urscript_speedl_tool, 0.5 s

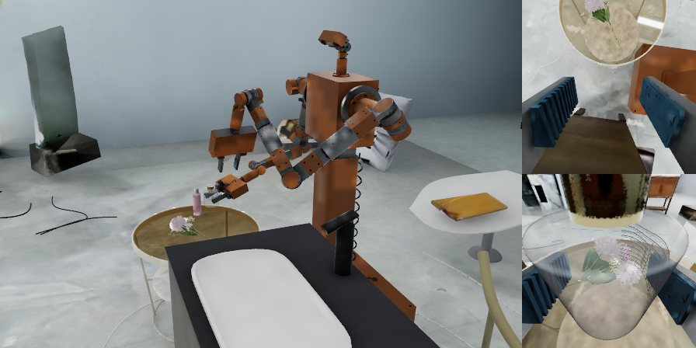R -232 868 2055, -81 29 -52, -54 1 84, 65. L -121 577 1658, -18 93 32, 88 1 47, 54. Camera 1027, 0 34 94, 100 0 0

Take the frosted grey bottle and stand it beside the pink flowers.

speedl(in_tool([-0.179, 0.119, 0.036, 0.00, -0.01, -0.02]), a=5) # right
rq_move(183) # right
speedl(in_tool([0.000, 0.000, 0.000, 0.00, 0.00, 0.00]), a=5) # left
rq_move(99) # left
